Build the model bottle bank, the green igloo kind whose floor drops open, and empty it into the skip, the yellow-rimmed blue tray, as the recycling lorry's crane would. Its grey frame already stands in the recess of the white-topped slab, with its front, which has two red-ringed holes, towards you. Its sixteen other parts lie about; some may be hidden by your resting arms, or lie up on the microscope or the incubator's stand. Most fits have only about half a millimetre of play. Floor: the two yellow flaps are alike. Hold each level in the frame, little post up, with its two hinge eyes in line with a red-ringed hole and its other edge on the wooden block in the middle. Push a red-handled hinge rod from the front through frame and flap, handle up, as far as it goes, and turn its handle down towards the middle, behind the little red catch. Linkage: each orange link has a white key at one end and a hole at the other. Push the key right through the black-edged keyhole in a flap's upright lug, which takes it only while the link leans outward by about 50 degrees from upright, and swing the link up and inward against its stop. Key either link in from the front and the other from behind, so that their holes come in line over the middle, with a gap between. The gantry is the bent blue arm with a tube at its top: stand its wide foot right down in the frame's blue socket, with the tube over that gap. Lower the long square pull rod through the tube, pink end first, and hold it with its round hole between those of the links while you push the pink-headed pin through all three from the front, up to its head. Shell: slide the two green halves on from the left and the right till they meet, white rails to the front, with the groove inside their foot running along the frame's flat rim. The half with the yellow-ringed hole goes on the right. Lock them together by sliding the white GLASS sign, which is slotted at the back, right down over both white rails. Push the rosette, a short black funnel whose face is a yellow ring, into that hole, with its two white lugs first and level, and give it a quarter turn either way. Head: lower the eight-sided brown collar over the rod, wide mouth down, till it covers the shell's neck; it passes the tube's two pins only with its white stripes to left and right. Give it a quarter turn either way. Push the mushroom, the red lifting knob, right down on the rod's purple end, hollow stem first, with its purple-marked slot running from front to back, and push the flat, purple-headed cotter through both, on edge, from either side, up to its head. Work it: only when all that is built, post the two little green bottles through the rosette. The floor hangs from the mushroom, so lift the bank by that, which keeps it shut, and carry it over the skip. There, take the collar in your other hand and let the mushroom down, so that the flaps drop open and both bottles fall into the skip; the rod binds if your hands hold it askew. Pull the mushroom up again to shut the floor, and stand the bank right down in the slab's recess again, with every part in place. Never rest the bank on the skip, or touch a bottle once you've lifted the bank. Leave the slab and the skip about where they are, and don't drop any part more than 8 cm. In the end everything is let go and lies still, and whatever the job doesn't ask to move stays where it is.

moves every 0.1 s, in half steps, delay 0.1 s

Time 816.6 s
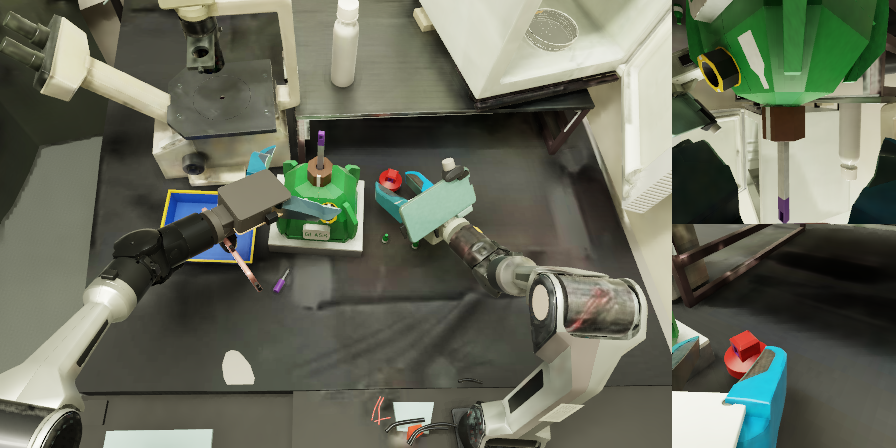C562 R539696383456535583588498547056 L498663363571529564434499575050

R510488511
R509492508
R509492508
R509492508
R509492508
R509492508
R509492508
R509492508
R509492508
R507492507
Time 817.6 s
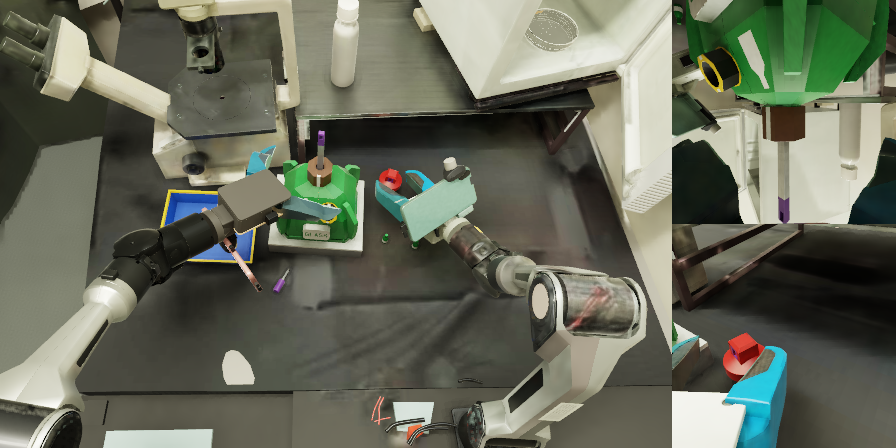C562 R539695384456534584588499547056 L498663363571529564434499575050

R506494506
R502496504
hold
hold
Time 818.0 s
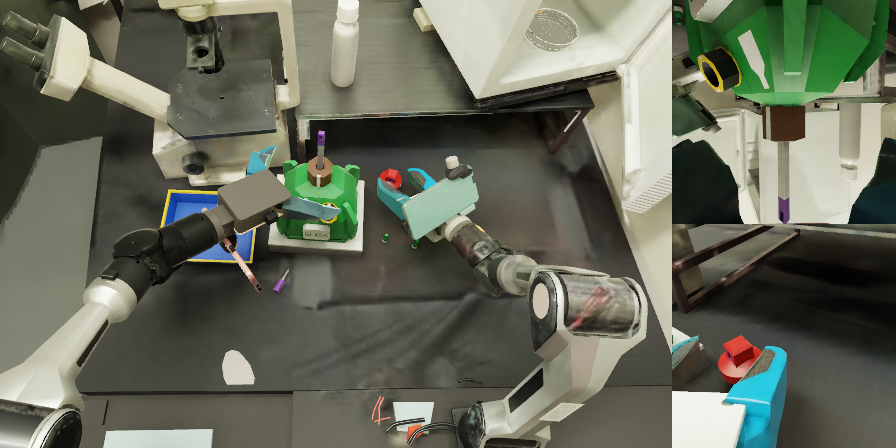C562 R540695384457533584589498546056 L498663363571529564434499575050

hold
R497508505
R496516510
R495520511499500502500
R492520509
R490514505
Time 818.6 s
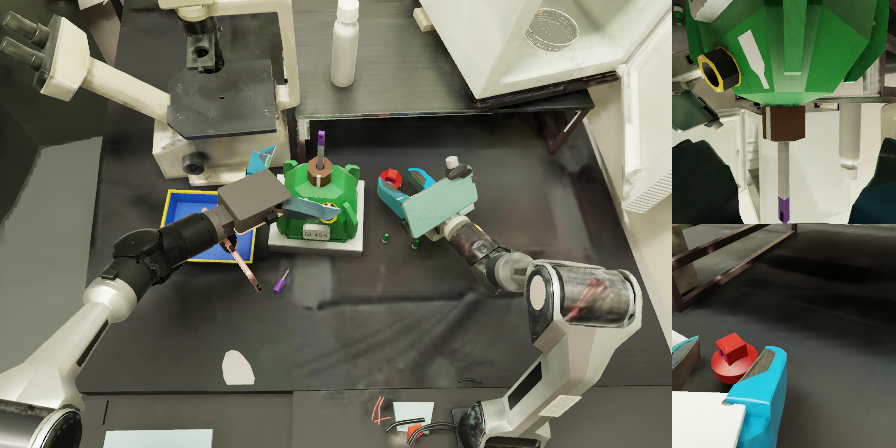C562 R541697386458533584589499545056 L498663363571529564434499575050

R490512505
R490512505
R488512504
R489510503
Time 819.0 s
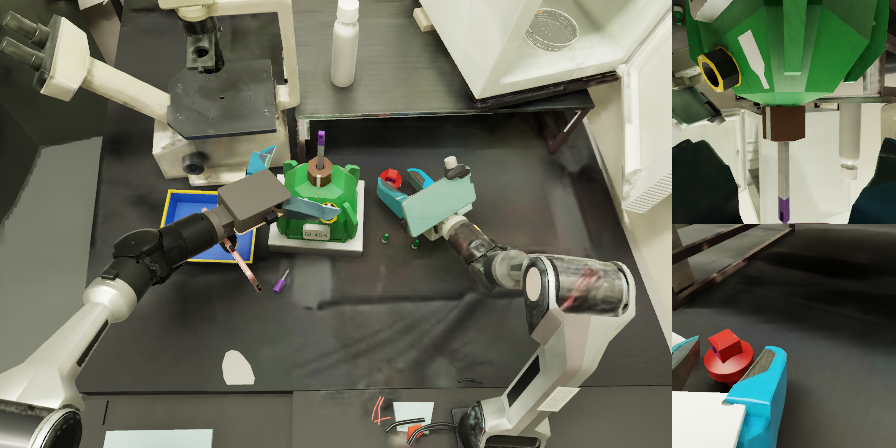C562 R541699388458533585590500544056 L498663363571529564434499575050

R489508503
R490506501
R491504499
R492502498
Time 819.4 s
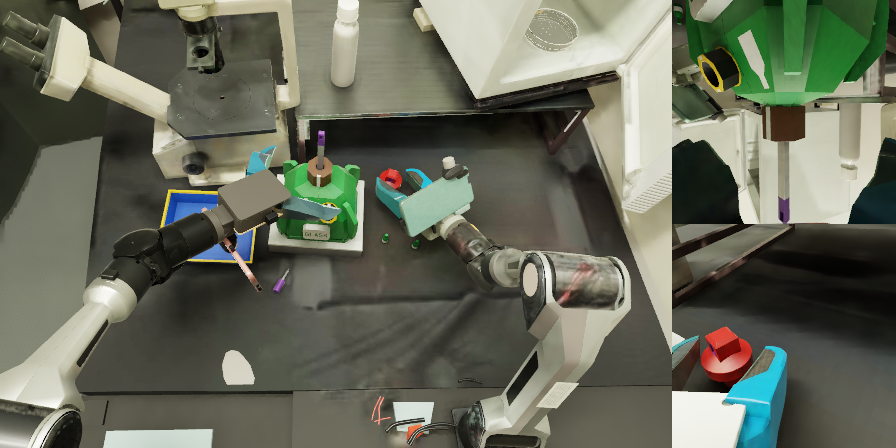C562 R540700388458533585590500544056 L498663363571529564434499575050

R492502498
R492502498
R490502496
R490502496
R492502498
R492502498
R492502498
R490502496
R490502496
R492502498
R494502499
R495502497
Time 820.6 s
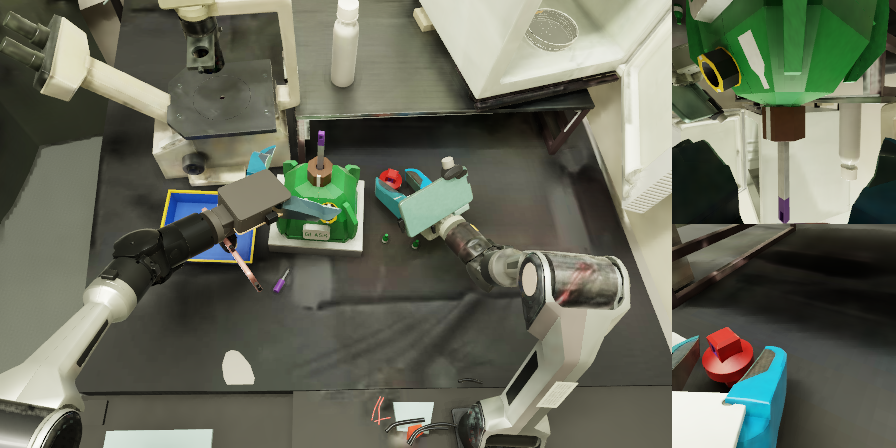C562 R540700388458533585589500545056 L498663363571529564434499575050

R495502497
R495502497
R495502497
R495502497
R497502498
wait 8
R498500499500500500494
R498500499500500500494
R498500499500500500488
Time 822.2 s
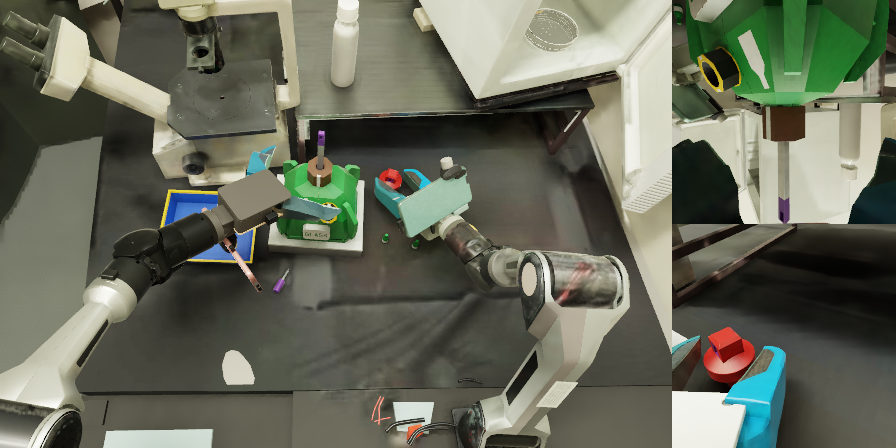C562 R539700388458533584589499545052 L498663363571529564434499575050

R500500500500500500488
R500502500500500500488
R503502499500500500488
R503500499500500500494
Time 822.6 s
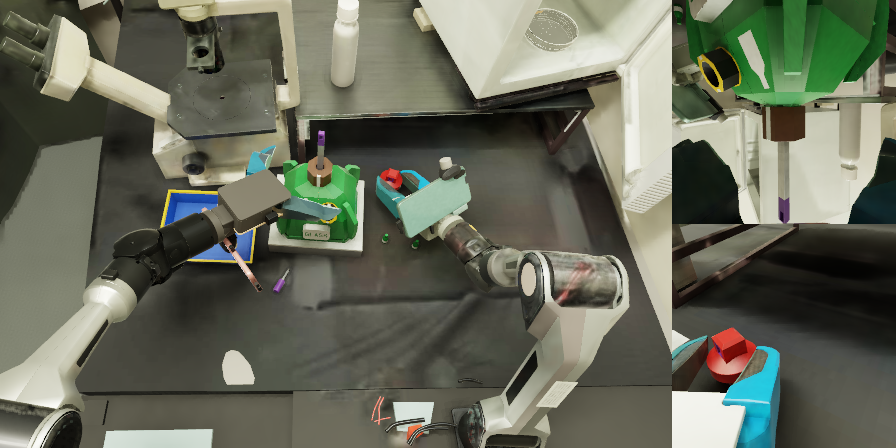C562 R539700388457533584589499546042 L498663363571529564434499575050

R501502498500500500494
R500502500500500500494
R500502500500500500504
hold
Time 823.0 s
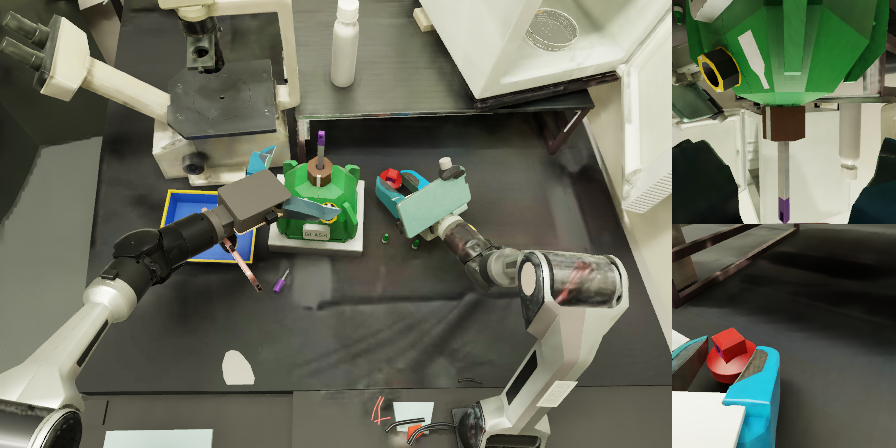C562 R539700388457532584589499546042 L498663363571529564434499575050

hold
R501498498 L493486489496494495495
R501496498 L484472476493488489495
R501484498 L466456460488476478492
R501474498 L449450452483468471494
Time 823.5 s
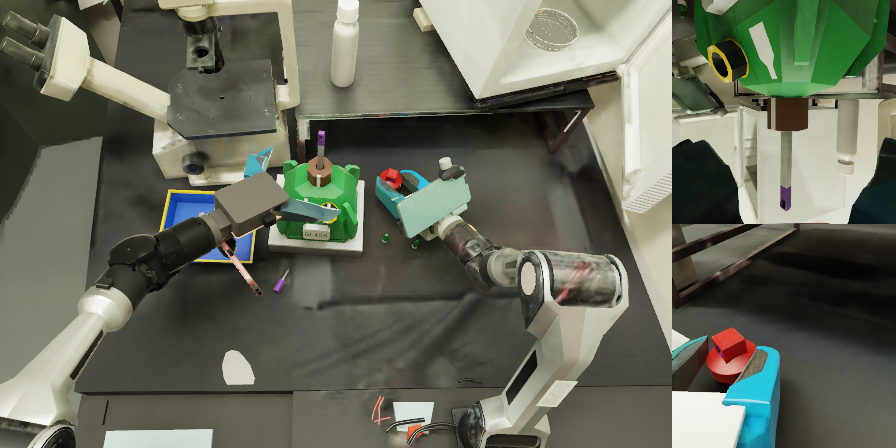C562 R539700388457532584589499546042 L497660360570528566431502572044

R512434481502516501500 L423454446477456460492
R524396465505530503500 L405460441475450457495
R535376451506540506500 L388482445472444454492
R548372449506544506500 L379500449472444454494
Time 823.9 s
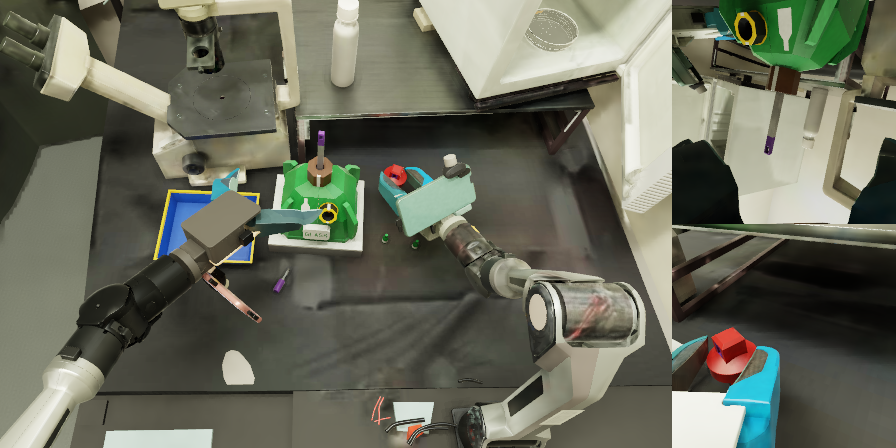C562 R540690384465531588593498538042 L485652350558523578419524553034

R535374451500536507500 L375522456472444457492
R518374452495526509500 L375536459472444457495
R482376456490510508500 L375550463473446460500
R456374461490496508500 L378558462472448462500
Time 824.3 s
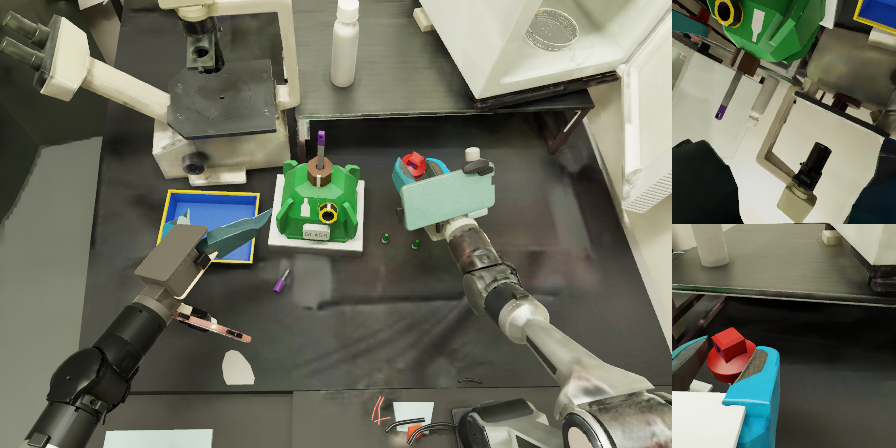C562 R544669377481530593598500520042 L466654341537523590416549522026

R436376463492482505500 L381566464471448463500
R425378461493474500500 L383572465471450468500
R420382458497470498500 L387580463469450467500
R420382455499466494500 L392588462466452467500
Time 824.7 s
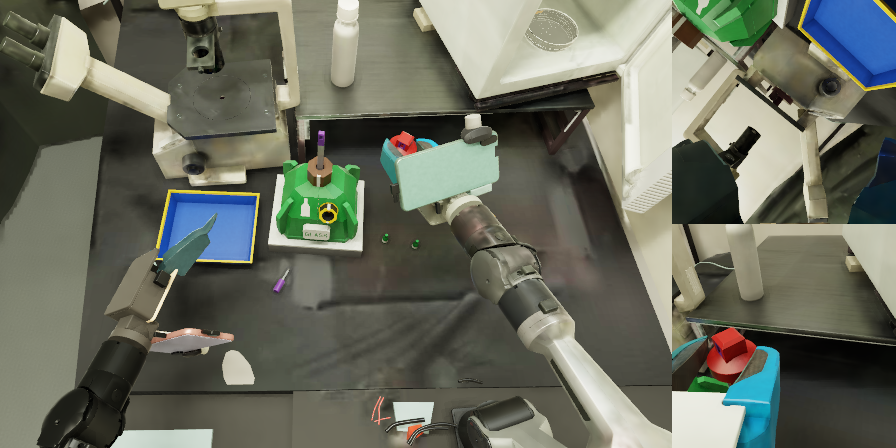C562 R534649372472534590596503528042 L447664335515531594426567490026

R416384453501462494500 L403600475462450463500
R415384450502460492500 L411606488460448459500
R406388454505456491500 L451590522466462460500
R401400463505454491500 L486578550473474464500
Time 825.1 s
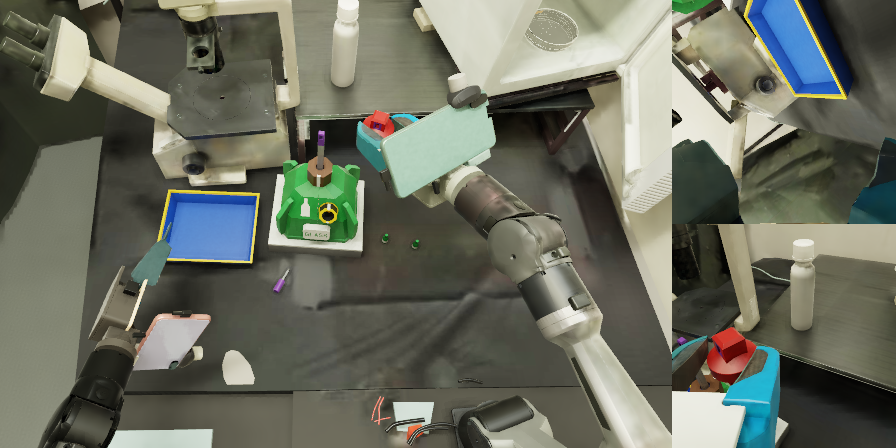C562 R521630366456534583588499547042 L433680330498548588449575458026

R394440496502458497500 L510544560485488472500
R388472522498460503500 L520518559496496479500
R423510523497474505500 L513502541501500491500
R457530509498486503500 L506494525
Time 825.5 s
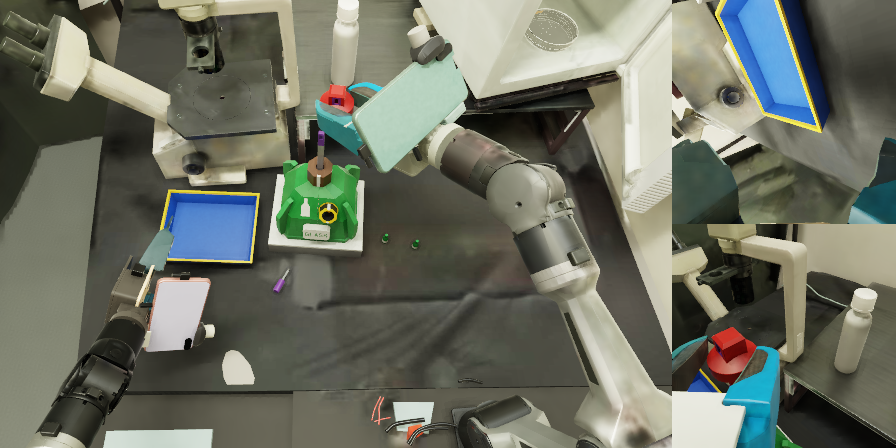C562 R504620368439533572576497565042 L433690337499559581464575444026

R484518495499494502500 L499490516
R497502498 L499490513
R499490497 L497490512
R499490497 L497492512
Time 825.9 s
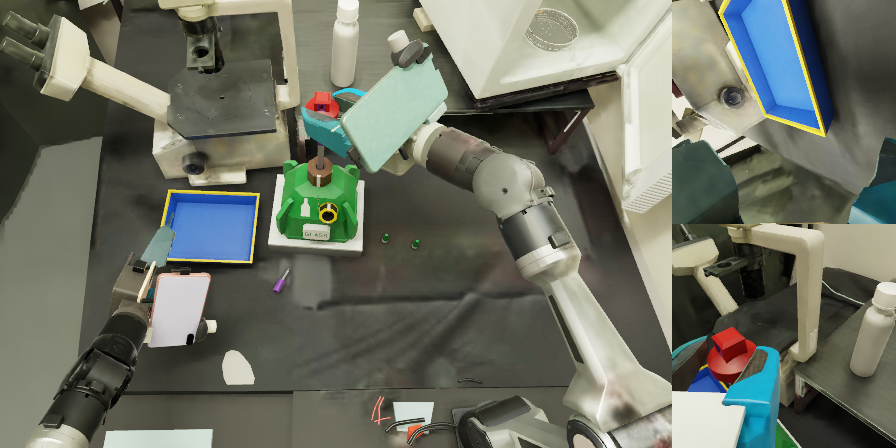C562 R501625368436534569573498569042 L434690338499559581466576444026

R499492497 L498492511
R499490497 L498492511
R498490496 L500492512
R498492496 L498492511
R499490497 L498492511
R499492497 L498492511
